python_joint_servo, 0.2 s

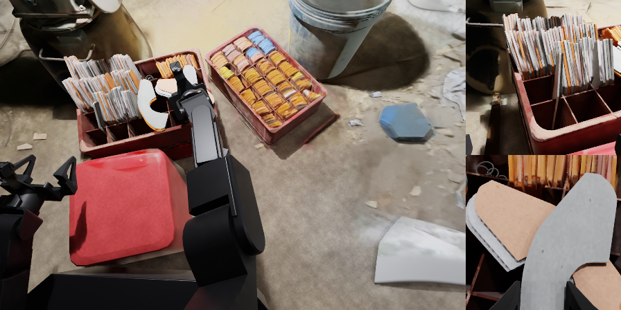R joints -52 0 30 -25 -20 16 28, 684 -60 281, 62 35 -70, 48 -88 -1, 31. L joints -3 -6 1 106 6 0 -31, 451 227 363, 95 -1 -32, -2 -100 0, 99. Camera 283 -233 931, 32 4 -95, 4 -100 -3
right.servo_j([-0.907, -0.001, 0.519, -0.438, -0.351, 0.278, 0.491])
right.gripper.move(0.031)
left.servo_j([-0.055, -0.098, 0.018, 1.847, 0.100, -0.003, -0.544])
left.gripper.move(0.099)

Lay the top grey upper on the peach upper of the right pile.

right.servo_j([-0.918, 0.002, 0.516, -0.413, -0.353, 0.285, 0.482])
right.gripper.move(0.026)
